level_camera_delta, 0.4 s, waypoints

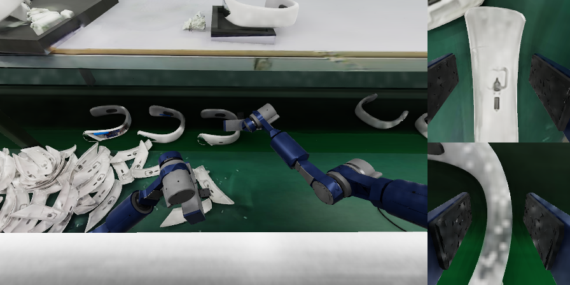R 120 655 633, 1 72 70, 100 -4 3, 45. L -51 636 225, 13 99 3, 27 0 -96, 62. Base. Head 0 52. Camera 676, 0 78 62, 100 0 0

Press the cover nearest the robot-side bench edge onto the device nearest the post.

R498473478501500500499 L497522501500500501460 B500500500
